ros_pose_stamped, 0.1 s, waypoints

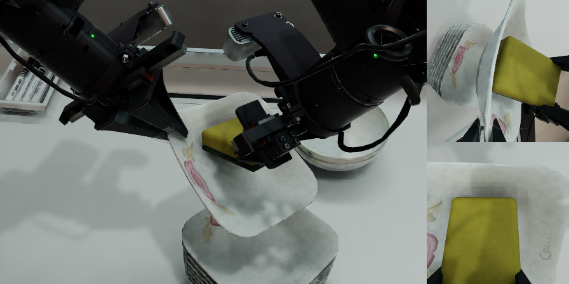R 308 -51 245, 23 47 -85, 69 -69 -20, 47. L 313 41 254, 0 -66 -75, -11 -75 66, 9. Camera -25 -28 609, 67 5 -74, 8 -100 0
right_pose: {position: {x: 0.3081, y: -0.0513, z: 0.2455}, orientation: {x: -0.898, y: -0.344, z: -0.198, w: 0.189}}
right_gripper: {position: 0.0471}
left_pose: {position: {x: 0.3129, y: 0.0410, z: 0.2542}, orientation: {x: 0.934, y: -0.053, z: 0.019, w: 0.352}}
left_gripper: {position: 0.0091}

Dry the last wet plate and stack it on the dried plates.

right_pose: {position: {x: 0.2801, y: -0.0703, z: 0.2305}, orientation: {x: -0.900, y: -0.347, z: -0.185, w: 0.188}}
right_gripper: {position: 0.0024}
left_pose: {position: {x: 0.3157, y: 0.0421, z: 0.2553}, orientation: {x: 0.935, y: -0.052, z: 0.030, w: 0.350}}
left_gripper: {position: 0.0000}
